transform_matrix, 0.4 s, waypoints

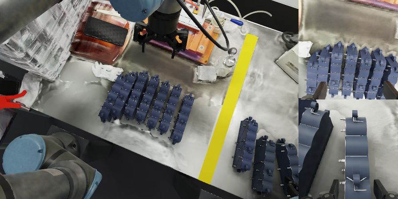R 238 -502 55, 38 19 -91, 44 -90 0, 56. L 417 87 217, -21 -3 -98, 17 -99 0, 86. Camera 153 11 756, 21 8 -97, 38 -93 0
right matrix: 0.815 0.438 0.380 0.238 0.396 -0.899 0.187 -0.502 0.423 -0.002 -0.906 0.055; gripper: 0.056
left matrix: 0.963 0.168 -0.208 0.417 0.165 -0.986 -0.034 0.087 -0.211 -0.001 -0.977 0.217; gripper: 0.086

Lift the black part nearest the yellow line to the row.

right matrix: 0.815 0.437 0.381 0.238 0.396 -0.899 0.186 -0.501 0.424 -0.001 -0.906 0.063; gripper: 0.000
left matrix: 0.963 0.170 -0.208 0.417 0.166 -0.986 -0.035 0.087 -0.211 -0.001 -0.978 0.217; gripper: 0.062
